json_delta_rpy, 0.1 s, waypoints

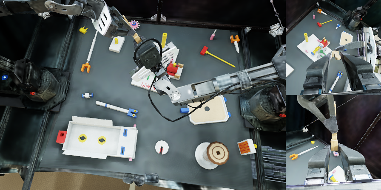R 77 64 300, 83 56 -3, 53 -77 35, 16. L 86 88 337, 20 -78 -60, -85 -44 30, 20. Camera -305 21 802, 38 2 -93, 9 -100 1

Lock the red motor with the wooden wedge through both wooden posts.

{"right": {"position": {"x": 0.1, "y": 0.2, "z": -0.4}, "rotation": {"roll": 0.2, "pitch": 0.2, "yaw": -0.3}, "grip": 0.00}, "left": {"position": {"x": -0.2, "y": 0.0, "z": -0.9}, "rotation": {"roll": 0.0, "pitch": 0.1, "yaw": 0.0}, "grip": 0.29}}
